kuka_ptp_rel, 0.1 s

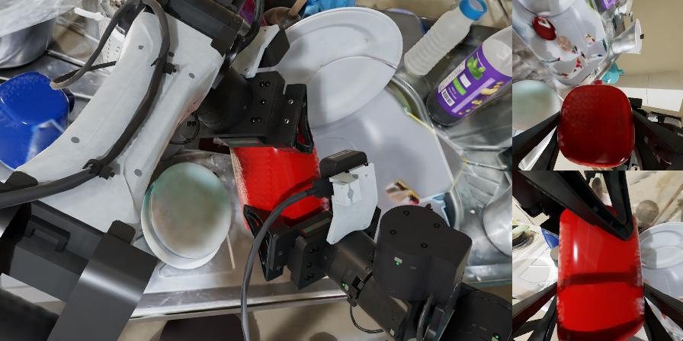R joints 39 35 28 -24 20 6, 234 -116 180, 84 24 -48, 32 -95 8, 91. L joints -32 103 91 -52 47 -16, 287 -92 213, -13 -79 -60, -40 -52 76, 81. Camera 2 203 695, 42 -45 -79, -21 -89 40

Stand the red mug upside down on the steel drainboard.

R: PTP_REL {A1 0.17, A2 0.00, A3 -0.05, A4 -0.51, A5 0.16, A6 -0.05}
R: GRIP(98.2)
L: PTP_REL {A1 -0.02, A2 -0.04, A3 0.00, A4 0.01, A5 -0.06, A6 -0.02}
L: GRIP(40.9)
